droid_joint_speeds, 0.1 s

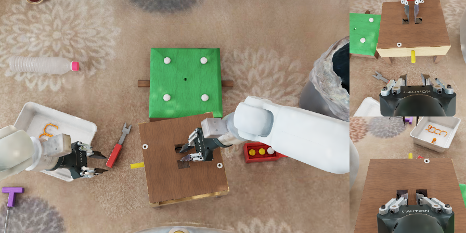R joints -3 57 -71 79 26 -9 -37, 377 2 163, -11 55 -83, 98 20 0, 20. L joints 20 -20 53 -98 -28 11 32, 336 214 202, 11 -52 -85, -98 -20 0, 35. Camera 106 14 1238, 34 1 -94, 4 -100 0

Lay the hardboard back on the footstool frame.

[0.00, 0.01, 0.00, -0.01, 0.00, 0.03, -0.01, 0.65, 0.00, 0.00, 0.00, 0.00, 0.00, 0.00, 0.00, 0.64]
